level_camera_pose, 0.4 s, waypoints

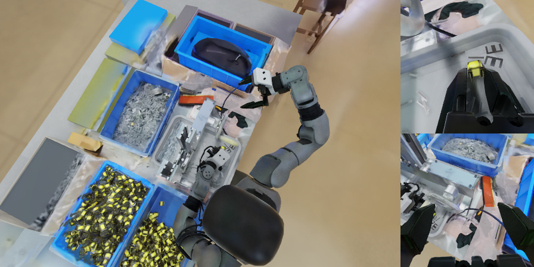R 146 590 302, -81 59 -3, -2 3 100, 82. L 96 833 154, 48 53 70, 72 21 -66, 20. Camera 853, 0 96 27, 100 0 0
R537648326419559497498503600082 L524708288548553570572521434020

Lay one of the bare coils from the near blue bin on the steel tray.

L526708290548552570572522434013
